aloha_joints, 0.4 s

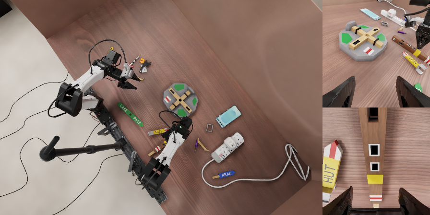R joints 21 100 64 -68 -6 20, 221 -147 62, -26 1 -97, -2 -100 0, 52. L joints 25 73 36 -40 68 60, 255 199 154, 48 -80 -37, -77 -58 26, 50. Camera 181 -132 1406, 8 12 -99, 81 -58 0
[0.431, 1.267, 0.628, -0.700, 1.189, 1.047, 0.51, 0.370, 1.748, 1.125, -1.187, -0.104, 0.342, 0.54]

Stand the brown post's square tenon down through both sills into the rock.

[0.431, 1.267, 0.628, -0.700, 1.189, 1.047, 0.51, 0.386, 1.733, 1.094, -1.174, -0.094, 0.324, 0.54]
